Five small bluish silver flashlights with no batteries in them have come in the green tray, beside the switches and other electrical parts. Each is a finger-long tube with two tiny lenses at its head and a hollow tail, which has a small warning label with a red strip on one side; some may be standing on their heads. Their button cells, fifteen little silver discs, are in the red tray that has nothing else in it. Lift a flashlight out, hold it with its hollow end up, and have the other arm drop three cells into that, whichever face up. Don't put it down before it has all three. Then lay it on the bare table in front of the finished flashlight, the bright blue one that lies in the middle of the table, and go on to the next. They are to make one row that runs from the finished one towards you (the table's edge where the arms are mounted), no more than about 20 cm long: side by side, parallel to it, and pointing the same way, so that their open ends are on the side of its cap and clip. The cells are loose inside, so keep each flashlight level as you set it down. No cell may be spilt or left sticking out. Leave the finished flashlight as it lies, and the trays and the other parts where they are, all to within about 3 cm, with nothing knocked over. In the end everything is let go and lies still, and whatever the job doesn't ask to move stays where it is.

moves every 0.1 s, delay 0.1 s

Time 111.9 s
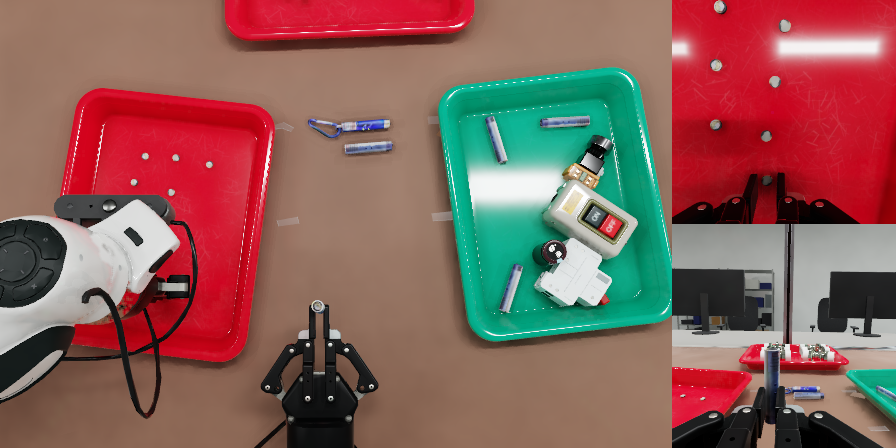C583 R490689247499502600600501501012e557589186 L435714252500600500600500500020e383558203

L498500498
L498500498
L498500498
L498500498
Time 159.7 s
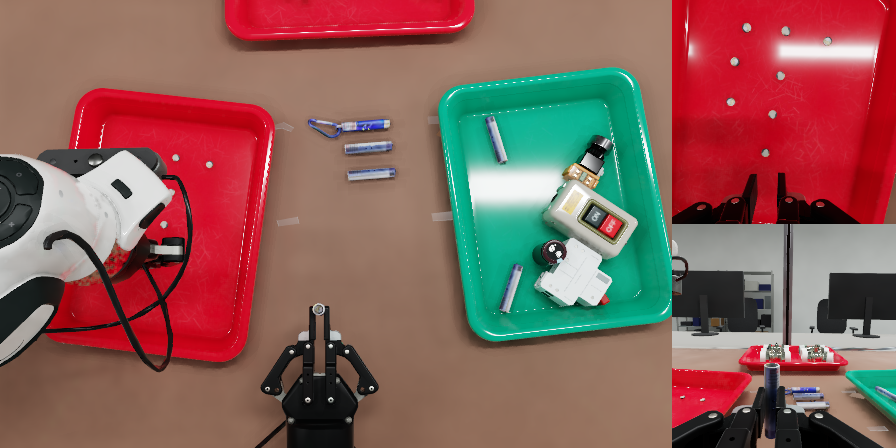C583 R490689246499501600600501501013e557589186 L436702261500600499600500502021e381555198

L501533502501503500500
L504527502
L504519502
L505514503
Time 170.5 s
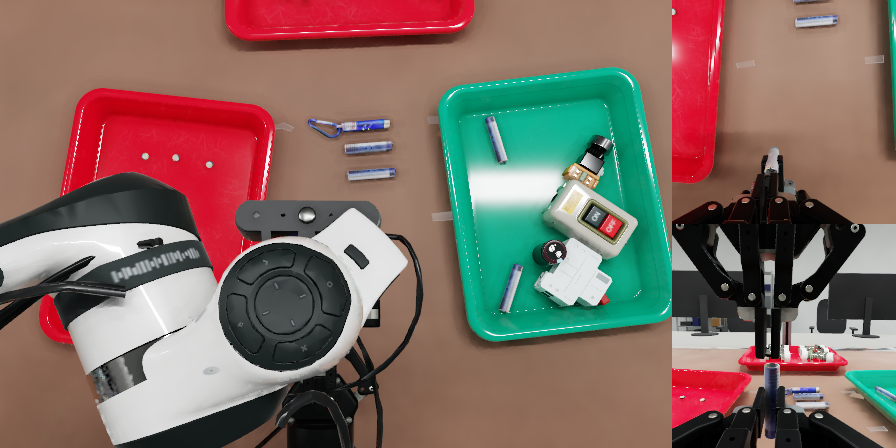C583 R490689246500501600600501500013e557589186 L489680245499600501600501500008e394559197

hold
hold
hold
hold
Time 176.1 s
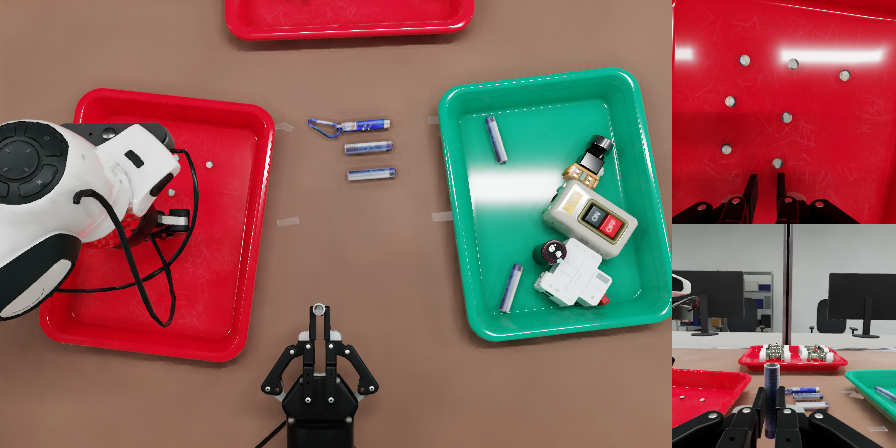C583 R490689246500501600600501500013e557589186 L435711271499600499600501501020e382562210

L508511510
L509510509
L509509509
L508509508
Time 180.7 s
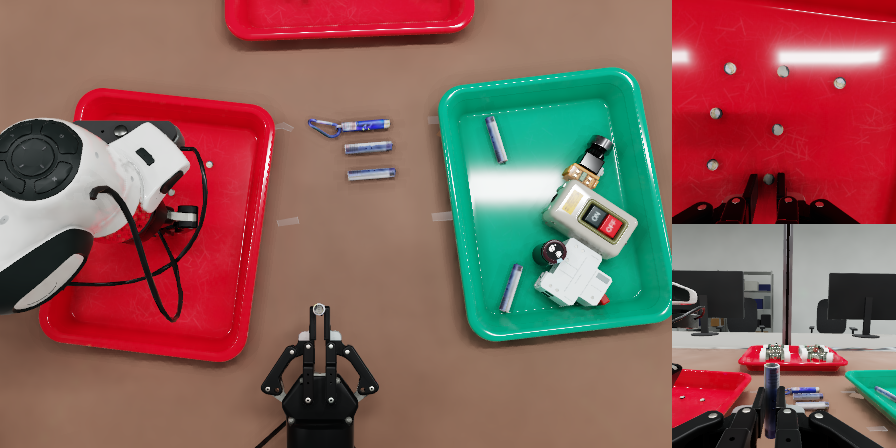C583 R490689246500501600600501500013e557589186 L437715273500600500600500500020e384565213

L501500502
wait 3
L501499501501500500482
L500499501500500500482
L500499500500499500484
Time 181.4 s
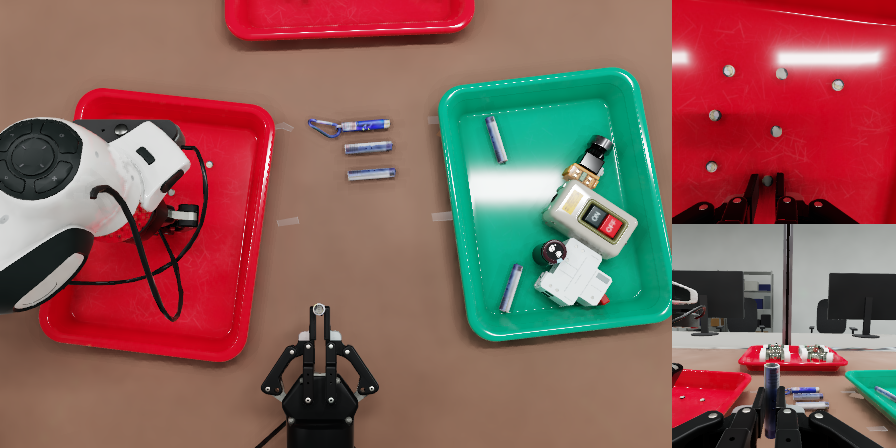C583 R490689246500501600600501500013e557589186 L437715273500600500600500499013e384565213

L500500500500499500495
L500500499500499500495
L500500499500499500495
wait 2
L500491499
L500483499
L507463495
L514445489
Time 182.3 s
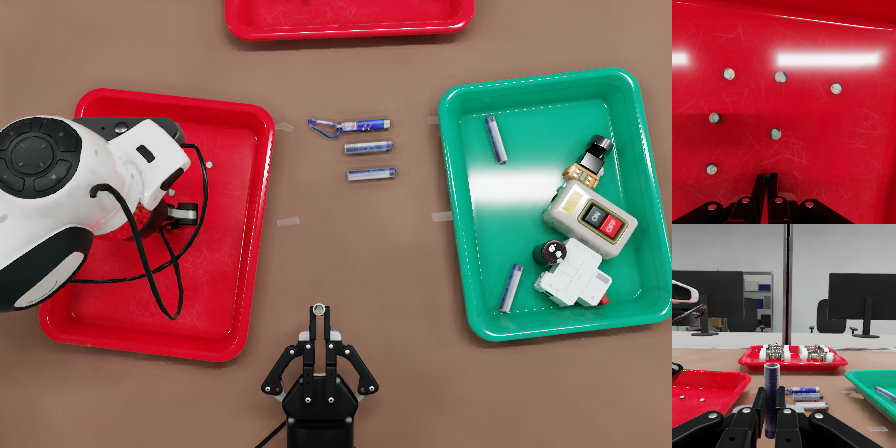C583 R490689246500501600600501500013e557589186 L437714274500600501600500499008e384564212

L530432475
L543426464
L553429455
L559434450
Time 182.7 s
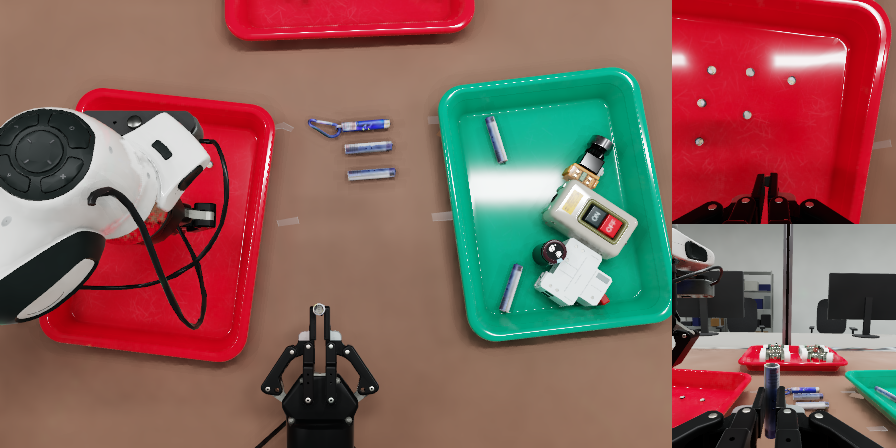C583 R490689246500501600600501500013e557589186 L448699270500600501600500499008e384559204

L561440449
L561443451
L560447454
L559450457
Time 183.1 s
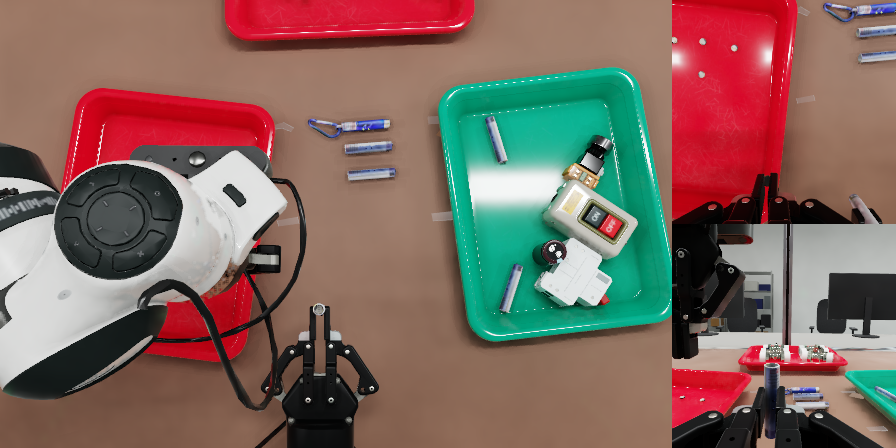C583 R490689246500501600600501500013e557589186 L468681257500600503600500499008e386554194

L552470464
L545489471
L532508481497499500493
L522521490497499501493
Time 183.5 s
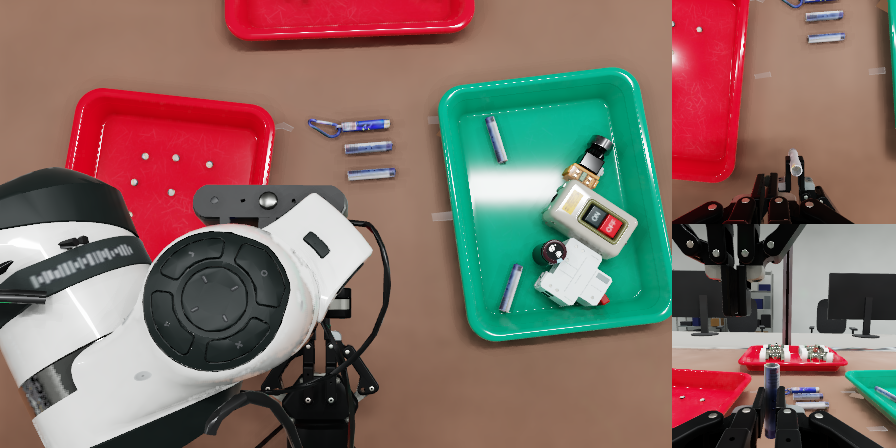C583 R490689246500501600600501500013e557589186 L484672246501600503600499499008e389554191

L514523497
L511520501
L510513502
L508508502
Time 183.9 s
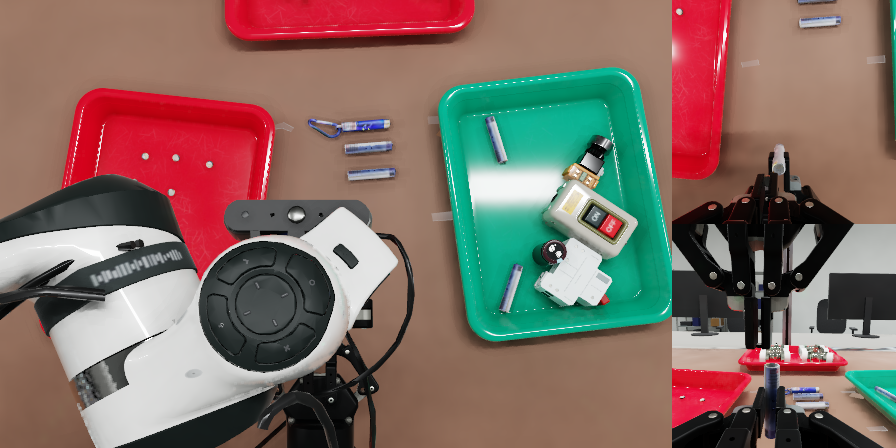C583 R490689246500501600600501500013e557589186 L488678244500600500600500500008e393557195

L506503501
L505501501
L504500501
L503499501
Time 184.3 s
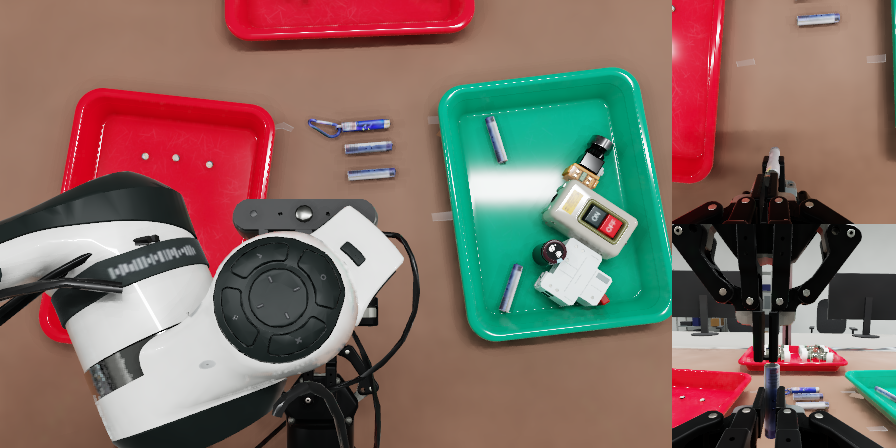C583 R490689246500501600600501500013e557589186 L489680245500600500600500500008e394559197

L503499501
L503499501
L503500501
L502500500
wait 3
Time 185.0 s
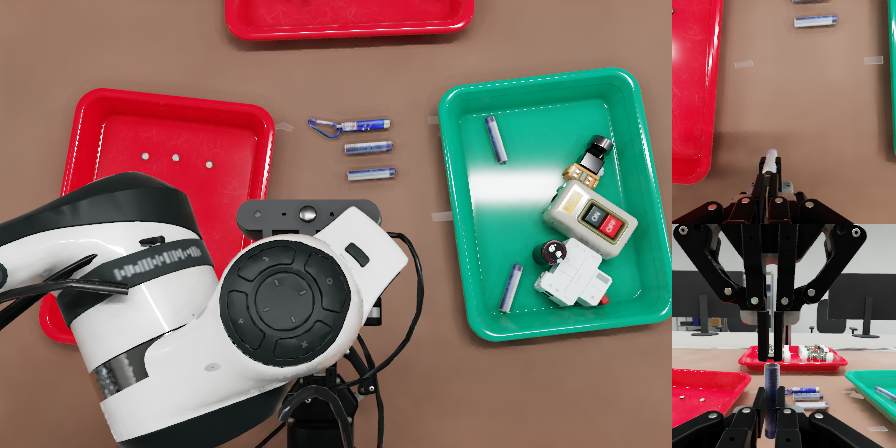C583 R490689246500501600600501500013e557589186 L490680245500600501600500500008e395559197

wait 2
L500499500500500500514
L500499500500500500512
L500499500500500500512
hold
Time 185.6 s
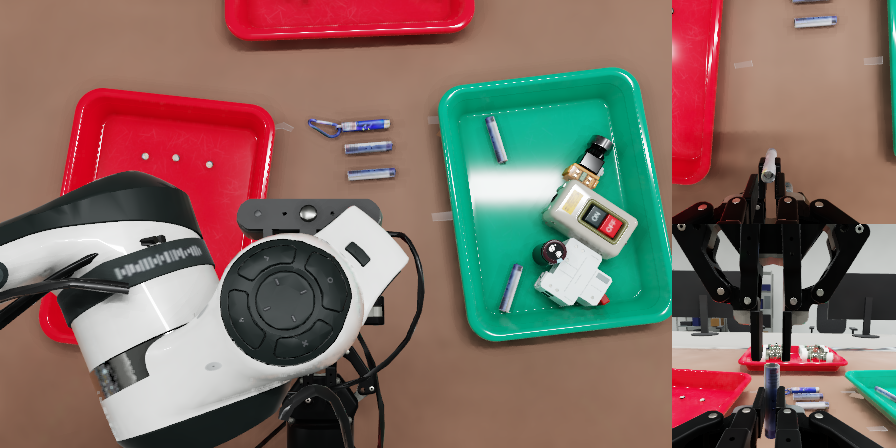C583 R490689246500501600600501500013e557589186 L490680245500600501600500500020e395559197

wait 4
L494492500
L489484500
R502501505491500500490 L468482508
R504502509481500500490 L447482516
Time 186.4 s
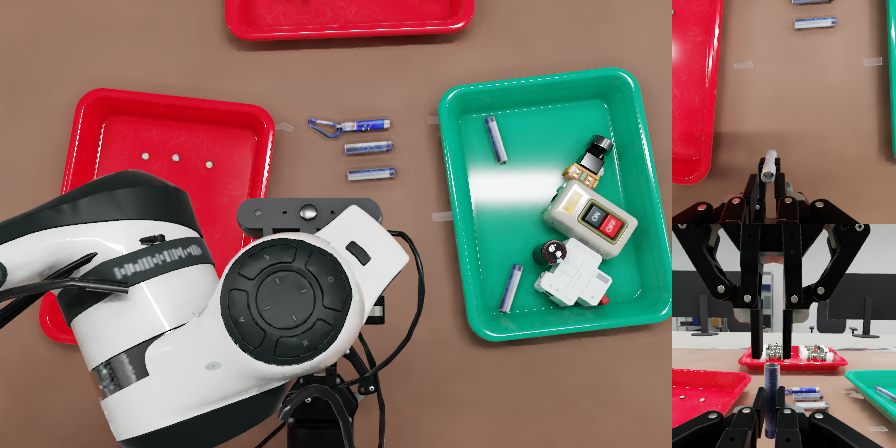C583 R490689246500501600600501500013e557588186 L490679245500600501600500501020e394559197

R508502517466499500490 L426498527
R514497524454499499490 L412515532
R520490527448496498490 L407529534
R524486526447493498490 L409537532
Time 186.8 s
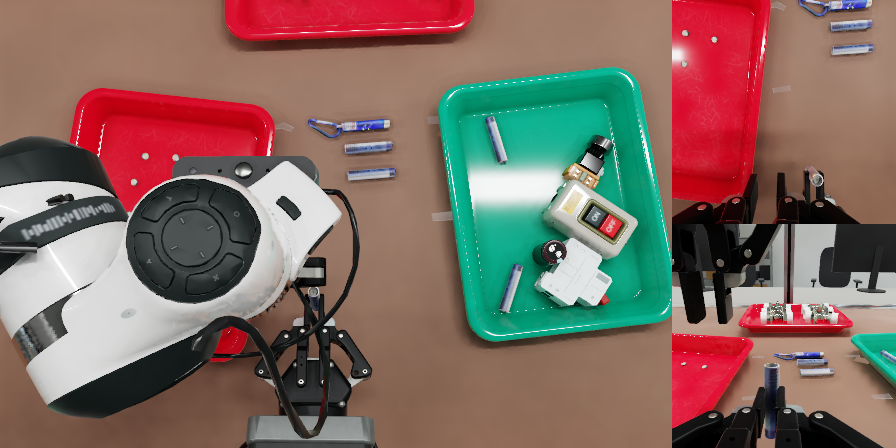C583 R489694251500533594600501500013e566580193 L472679256498600502600502501020e388556195

R525487521449489498490 L412539530498501497500
R525492516451485497490 L415538530499501497500
R520498511458482496490 L420538529499501497500
R515501508463480495490 L424539529499501497500
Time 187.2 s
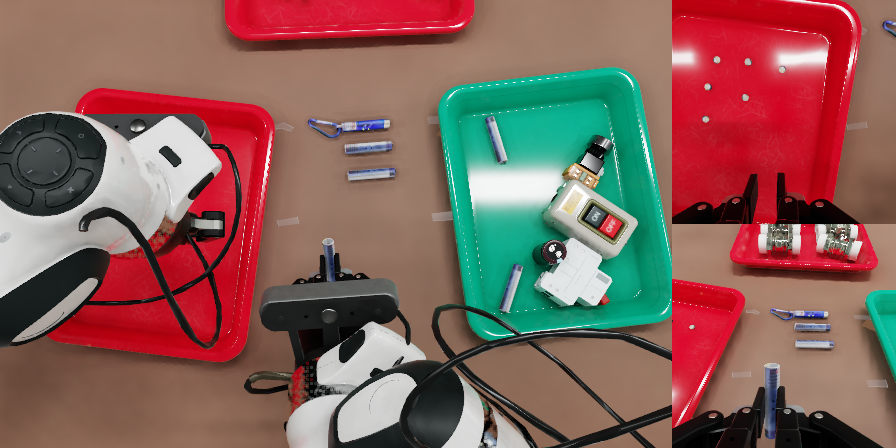C583 R494691260495577563600499509013e587565202 L446692269498600501600502501020e382555198

R511502507469477495490 L441542522499501497500
R507502506473475495490 L457545516499502498500
R505501508476470494490 L476541507
R502503512477467493490 L488537501500503498500
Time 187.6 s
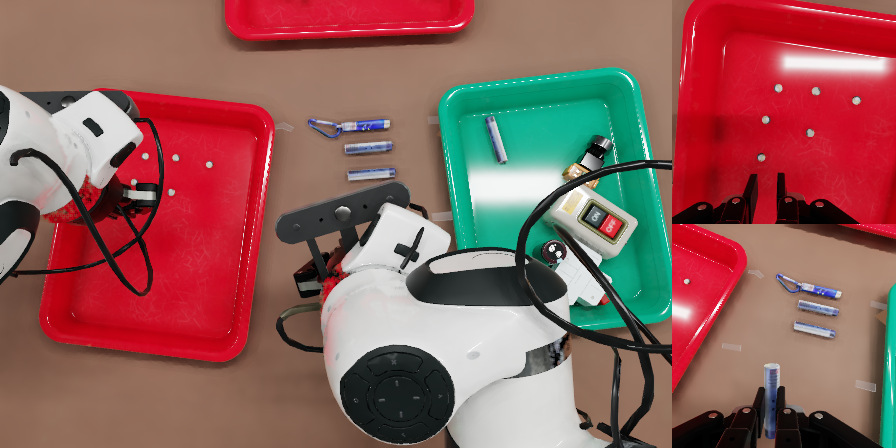C583 R500690264491594533595497532013e597563209 L427703277498600500600502502020e379558205

R501504518479461491490 L496527499500502498500
R500505522480457490490 L497520499
R499507525483453491490 L497512500
R498509527486451492490 L497508501
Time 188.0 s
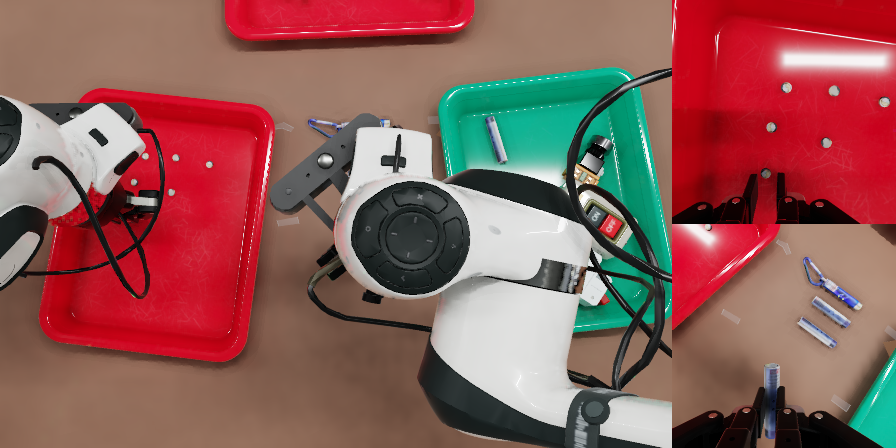C583 R504689270496599513574495567013e603567218 L426712276499600499600501501020e380562211

R499516527489449494490 L498506502
R500520527491448496490 L498505501
R501528525494451498490 L499504501
R501535524497454499490e499535526 L499503501
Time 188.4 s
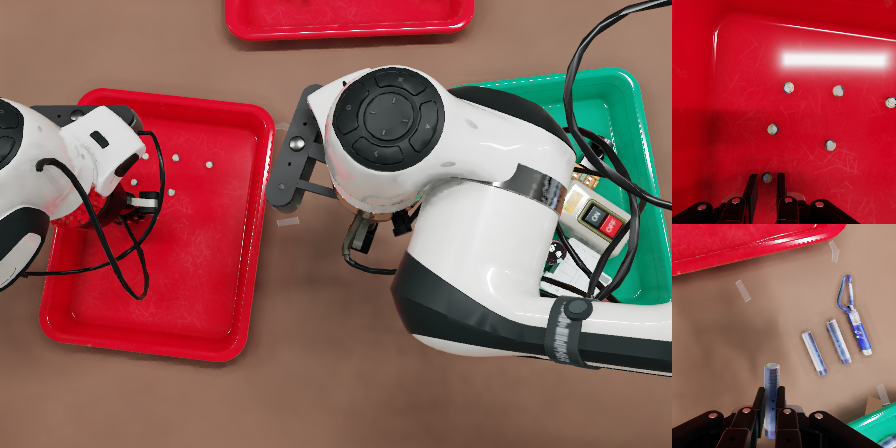C583 R506692277501600501529498596013e604577228 L425714276499600499600501501020e380563212

R500541517499468500490e496532521 L499502501
R499544512500480500490 L499501501
R496540509501489501490 L499501501
R493536507501494501490
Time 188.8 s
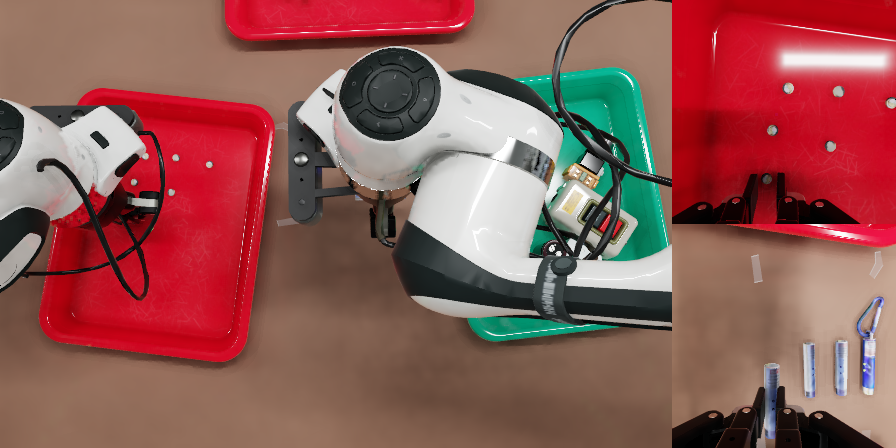C583 R508703281502600498498502600013e604584234 L426714277500600500600500501020e380563212

R492528507502496501490
R492523508502497501490 L499501499
R492517508502498501490 L499501498
R493514508502498501490 L499500498
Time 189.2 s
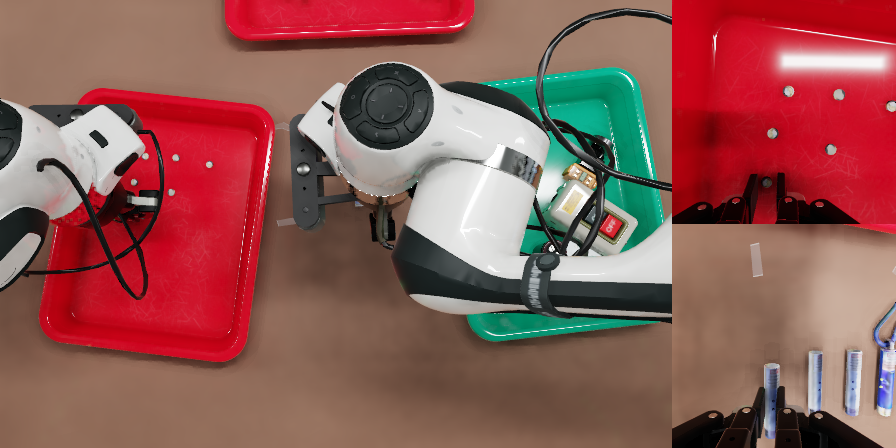C583 R508710280502600498496503600013e603589236 L425714277500600500600500501020e380563212

R494512508503498501490 L499500498
R494511508503498501490 L499499498
R494510508503498501490 L499499498
R494509507502498501490 L499499498
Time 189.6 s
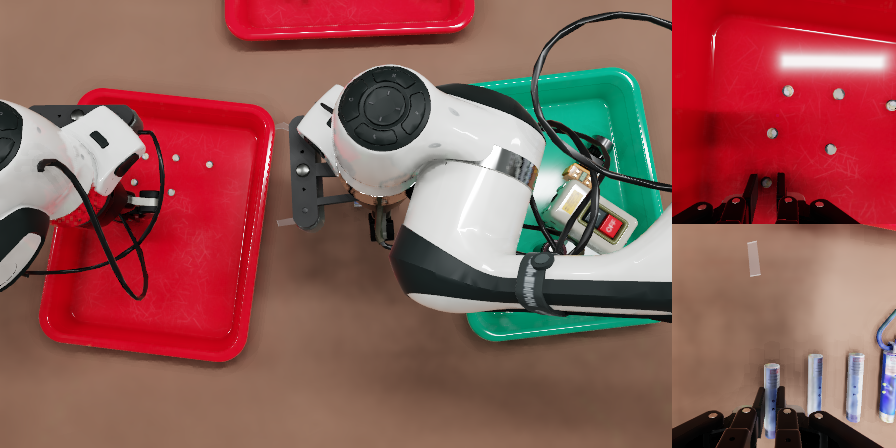C583 R508712281502600498496502600013e602590237 L426714277500600500600500500020e380563212

R494508507
R494507507
R495507507502499501490
R495507507502498501490
R495507505
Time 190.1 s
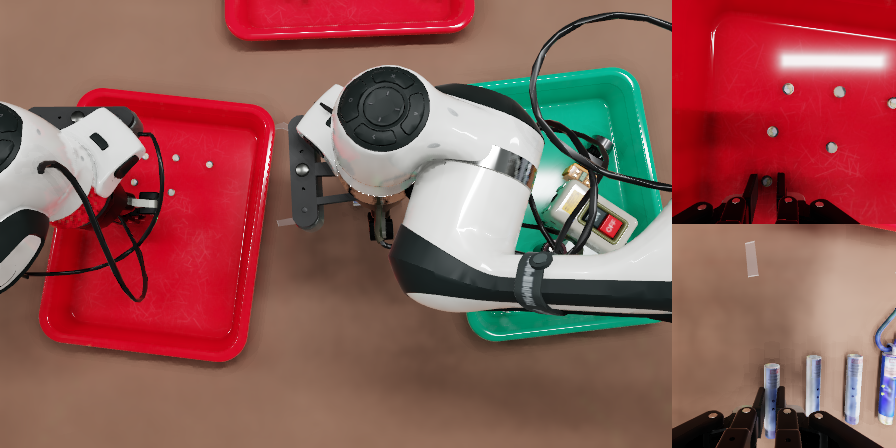C583 R507713281502600498495502600013e602590237 L425715277500600500600500500020e380563212

R496505503
R498503502
hold
R501498501
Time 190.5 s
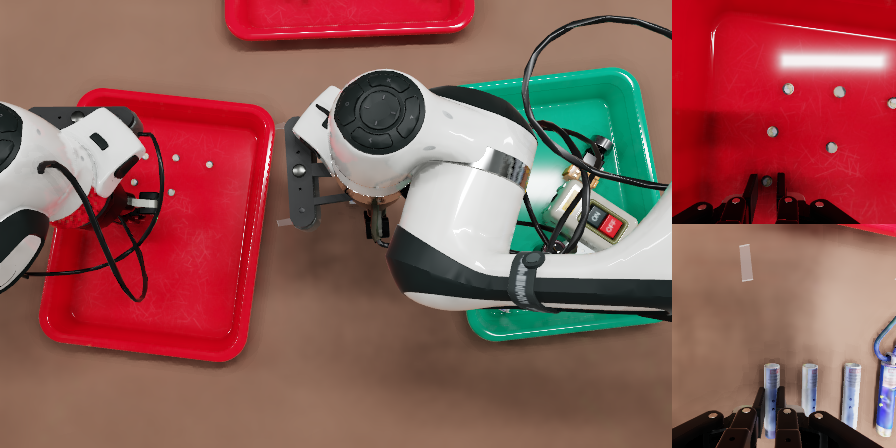C583 R506715282501600499494501600013e601592237 L425715277500600500600500500020e380563212

R501498500
R501498500
R501498499
R501498499
R501498499
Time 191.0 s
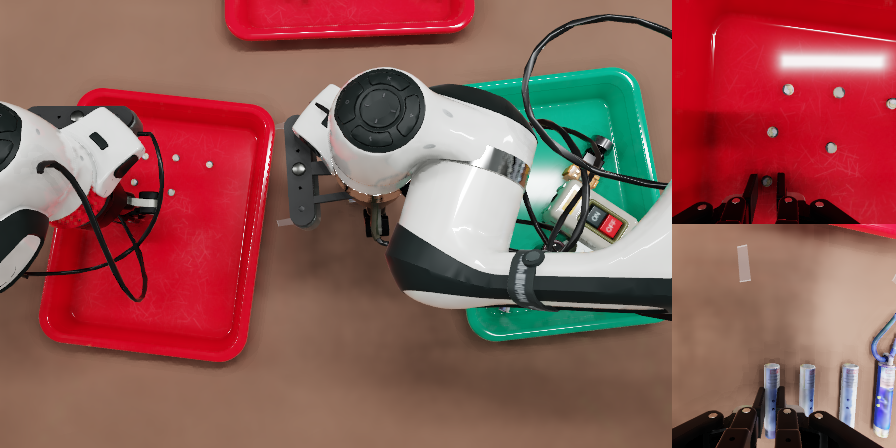C583 R506715283501600500494501600013e601592238 L425714277500600500600500500020e380563212

R501498499
R501498499
R501498499
R501498499
R501498499
R501498499
R501498499
R501498499
R502499499
R502499499
R502499499
R502500499
R502500499
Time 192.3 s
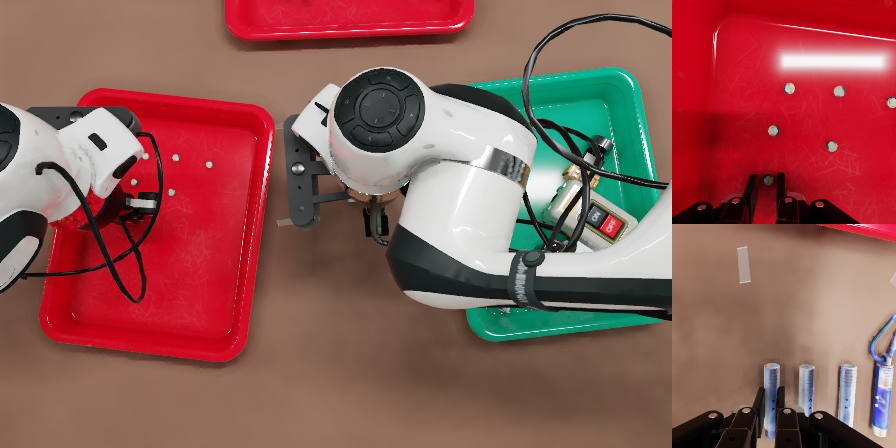C583 R506714283501600500494500600013e601592237 L425714277500600501600500500020e380563212

R502500498
R502500498
R502502499 L500502500
R502503499 L500503500
R501504500 L500503500
R501505501 L501504500
R501505501 L501504500
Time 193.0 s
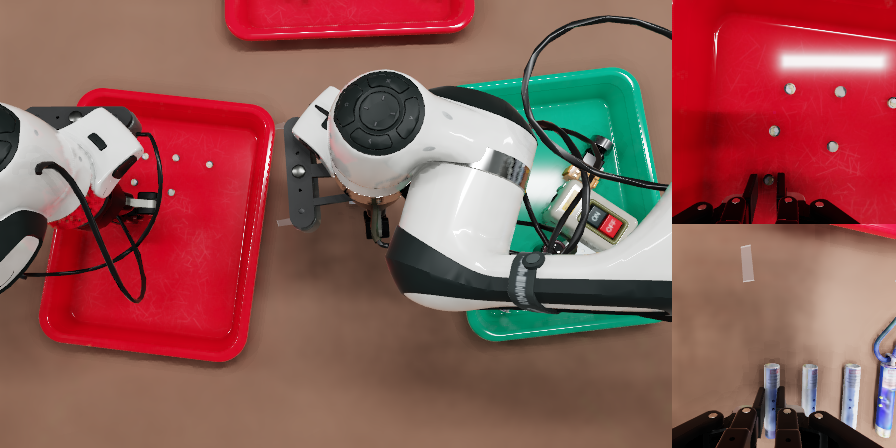C583 R506714282501600500493501600013e601592237 L425714277500600501600500500020e380563212

R501506502 L501504500
R501505502 L501504500
R500505502 L501504500
R499504502 L501503500
R499504502 L501503501
R499504502 L501503501
R498504501 L501503501
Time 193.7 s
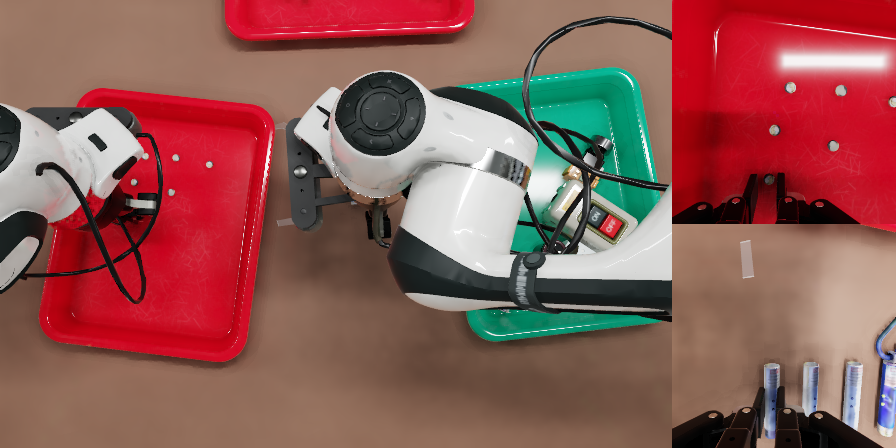C583 R507715282502600499493501600013e601592237 L425714276500600500600500500020e380563212

R498503501 L501503501
R497503500 L502502502
R497502500 L502501502
R497502500 L502500503
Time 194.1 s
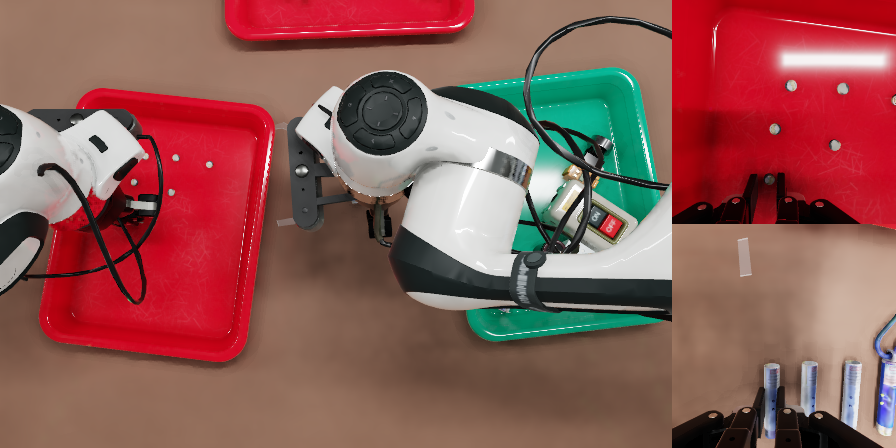C583 R507715283502600500494500600013e601592237 L425715276500600500600500500020e380563212

R498502500 L501500502
R498502500 L501500502
R499502501 L501500502
hold
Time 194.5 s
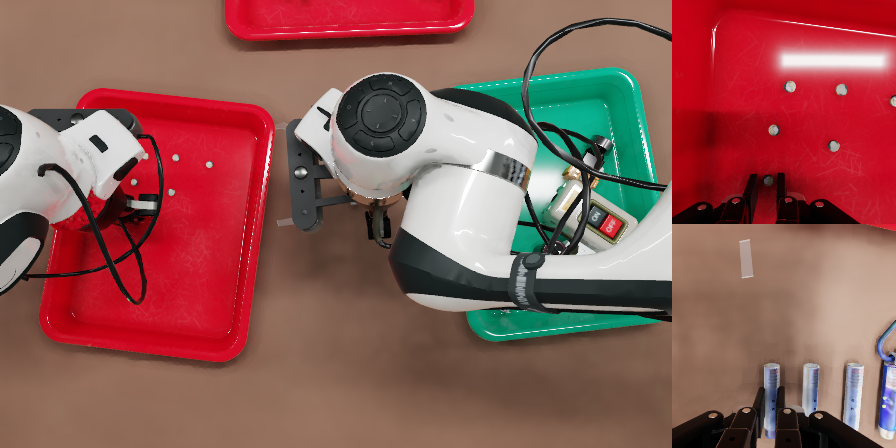C583 R507716282501600500493500600013e601592238 L425715276500600500600500500020e380563212

hold
hold
hold
hold
hold
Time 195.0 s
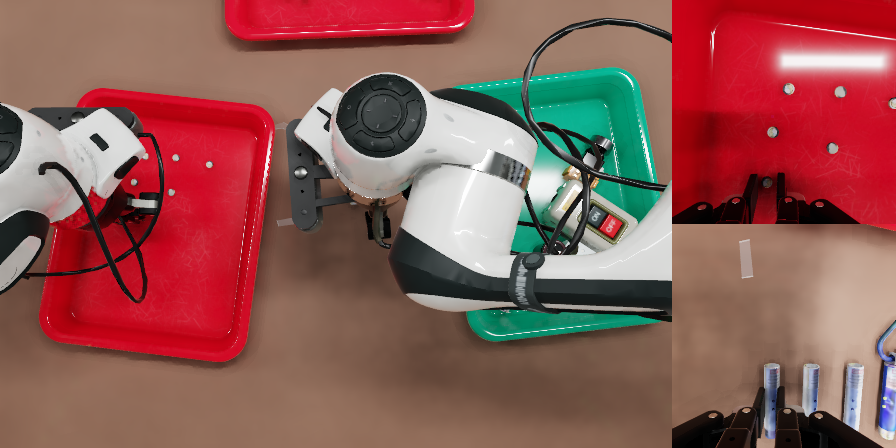C583 R507716282501600500494500600013e601592238 L425715277500600500600500500020e380563213

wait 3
R500500499
R500499499
R500499499500500500514
R500499499500500500512
R500499499500500500512
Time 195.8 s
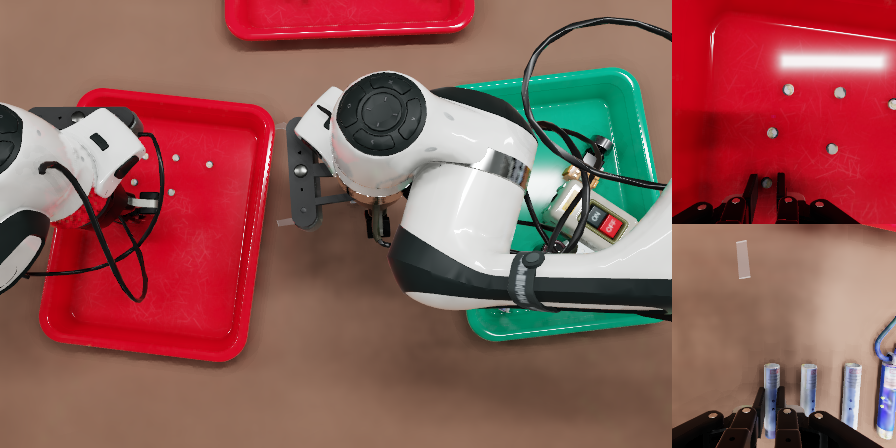C583 R506716283501600500494500600017e601592238 L425715277500600501600500500020e380563213

hold
R500498499
R500497500
R500497500
R500497500
R501497500
R501497499
R501497499
R501497499
R501497499
R501498499
R502498500
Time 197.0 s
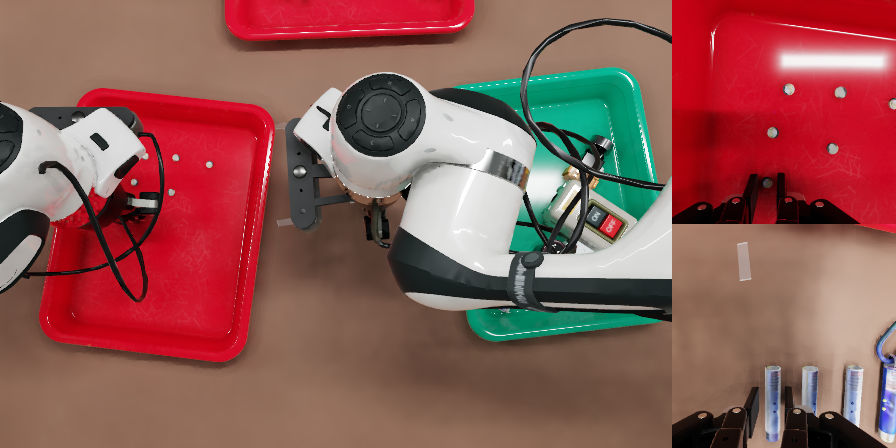C583 R506716282501600500494500600025e601593238 L425715277500600500600500500020e380563213

R502498500
R502498500
R502499500
R502499499
R503500499
R503500498
R503500498
R503500498
R503500498
R502500499
R502500499
